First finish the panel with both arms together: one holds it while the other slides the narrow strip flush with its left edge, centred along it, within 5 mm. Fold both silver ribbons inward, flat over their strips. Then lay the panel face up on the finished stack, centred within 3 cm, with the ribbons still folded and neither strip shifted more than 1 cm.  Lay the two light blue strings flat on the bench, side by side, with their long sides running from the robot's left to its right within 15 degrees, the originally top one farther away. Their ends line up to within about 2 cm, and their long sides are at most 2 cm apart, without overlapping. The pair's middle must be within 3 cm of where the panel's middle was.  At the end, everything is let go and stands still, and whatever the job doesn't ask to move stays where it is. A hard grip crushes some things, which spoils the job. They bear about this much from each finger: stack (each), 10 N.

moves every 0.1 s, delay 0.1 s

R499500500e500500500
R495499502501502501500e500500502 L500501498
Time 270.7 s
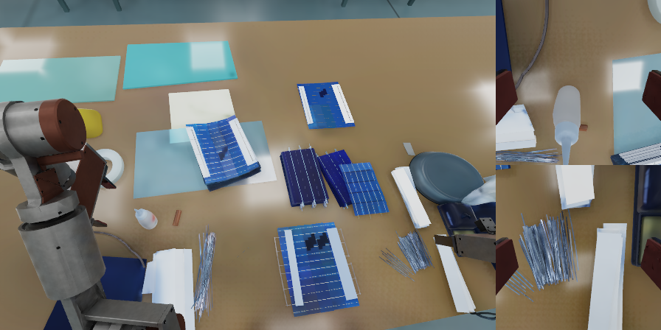C564 R638648274500596527600499502084e656634201 L424643291498600502498498600085e451617232

R490498503501504503500e501499503
R486497504501505504500e502498505
R482497504501506505500e502498506
R479497503501508506500e503498507
R477496502500509507500e503497508
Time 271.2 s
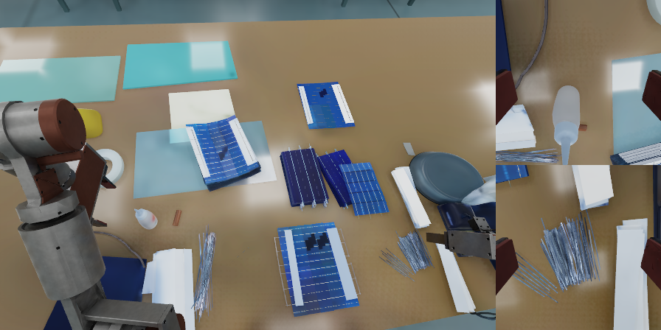C564 R631648274496596527599506492084e657634203 L424643291498600502498498600085e451617232

R475496501499509507500e503497510
R473497500499510508500e504496510
R473497498498511508500e505496509
R474498496497511508500e504496510
R474498495497511507500e504496510
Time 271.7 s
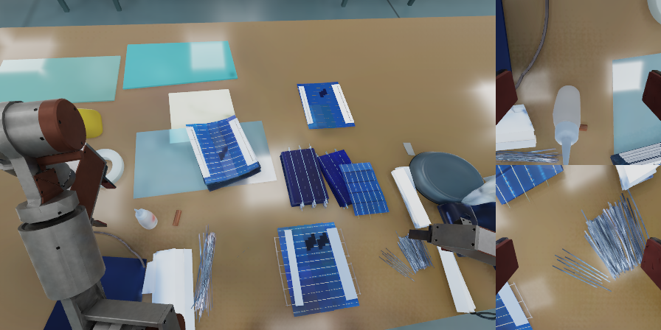C564 R616647272487596524593520469084e659632208 L424643290498600502498498600085e451617232

R476499494496511507500e504496510
R478499493496511506500e505496509
R480500492495511505500e505496509
R482500492495510505500e504496508
R485500492496509505500e504497506
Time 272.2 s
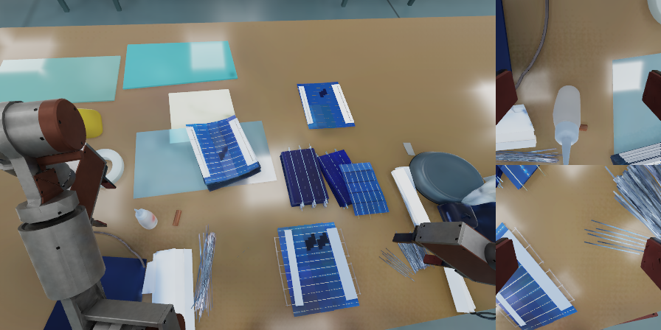C564 R605647267482597518581525447084e661630212 L424643290498600502498498600085e451617232

R488500493496507503500e504497505
R490500494497506502500e502497505
R493500496498504502500e502498503
R496500498499502501500e501499501
R498499501e500500501
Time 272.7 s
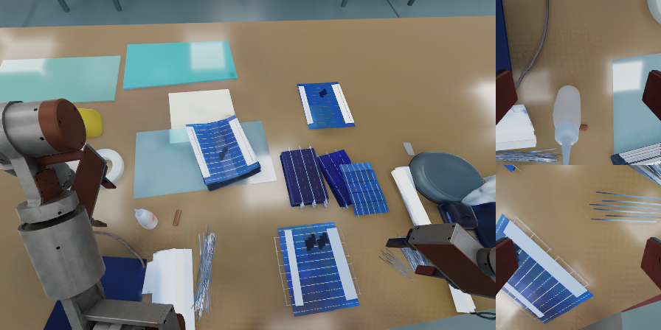C564 R601648263480597515574525438084e663628214 L424643290498600502498498600085e451617232

R499499502
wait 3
R497500501500501501500e499500500
R492501500498504502500e496501502
R486502498497507503500e492501505
R480502497495509503500e488501507
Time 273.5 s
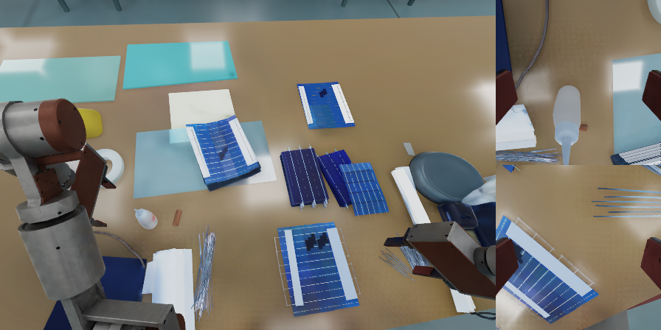C564 R599648263479597514570525433084e662628215 L424643290498600502498498600085e451617232

R474503496493512503500e485501510
R470503496493514504500e483501510
R468503495492514504500e482501510
R466503493491515504500e480500511
R466503493492516503500e480499511
